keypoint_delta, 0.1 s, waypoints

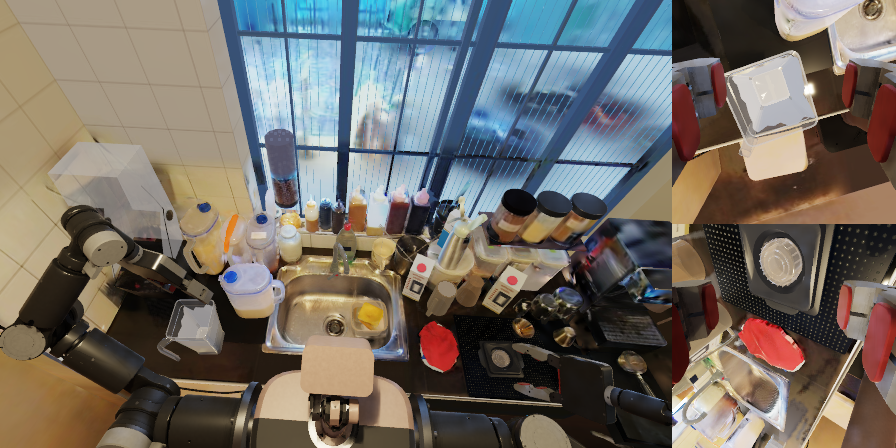R 625 1108 350, -35 79 51, -5 53 -85, 106. L -413 879 482, 13 98 18, 94 -6 -35, 106. Camera 1222, 2 76 65, 100 -2 0

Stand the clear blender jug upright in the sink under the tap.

R500500501500505495499497501 L423554498550462498539527435
